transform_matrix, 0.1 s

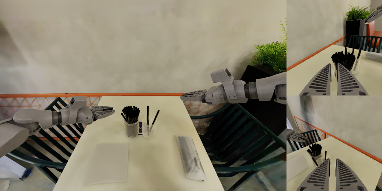R 531 -183 330, 57 65 -50, 75 -66 -1, 19. L 543 204 227, 60 -72 -35, -79 -61 -10, 18. Base. Camera 46 23 660, 83 0 -56, 1 -100 0
right matrix: 0.337 0.748 0.571 0.531 0.374 -0.663 0.648 -0.183 0.864 -0.005 -0.503 0.330; gripper: 0.019
left matrix: 0.141 -0.790 0.597 0.543 -0.337 -0.606 -0.721 0.204 0.931 -0.100 -0.351 0.227; gripper: 0.018
base: 0.000 0.000 0.000

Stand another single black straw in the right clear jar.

right matrix: 0.336 0.748 0.572 0.531 0.373 -0.663 0.649 -0.183 0.865 -0.005 -0.502 0.330; gripper: 0.020
left matrix: 0.138 -0.791 0.596 0.534 -0.333 -0.604 -0.724 0.182 0.933 -0.098 -0.347 0.175; gripper: 0.020
